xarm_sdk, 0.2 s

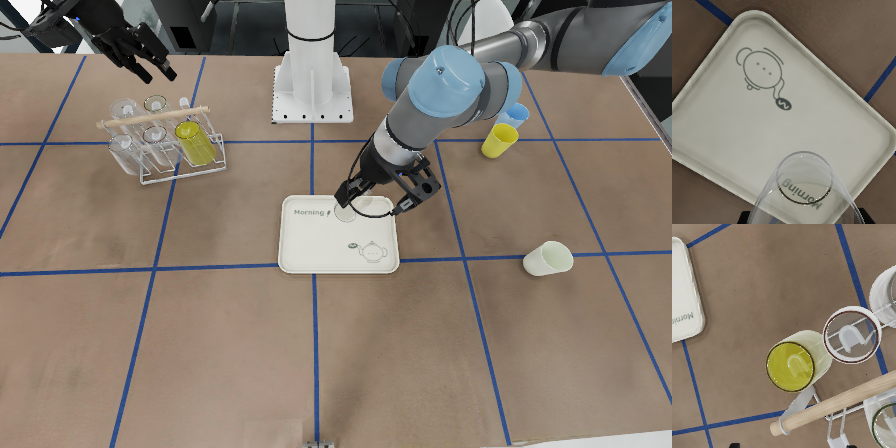R 252 -325 264, 6 34 -94, -32 -89 -34, 74. L 508 85 185, -5 -26 -96, 60 -78 18, 72. Camera 807 4 704, -41 7 -91, 6 100 5
right.set_servo_cartesian([251.7, -325.3, 264.1, -160.3, 3.3, -18.8])
right.set_gripper_position(719)
left.set_servo_cartesian([508.1, 84.5, 184.8, 169.4, 11.4, 35.6])
left.set_gripper_position(697)

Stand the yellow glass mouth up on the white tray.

right.set_servo_cartesian([243.0, -340.0, 253.5, -165.9, 2.7, -20.5])
right.set_gripper_position(716)
left.set_servo_cartesian([520.9, 95.9, 168.0, 174.9, 8.7, 38.9])
left.set_gripper_position(305)
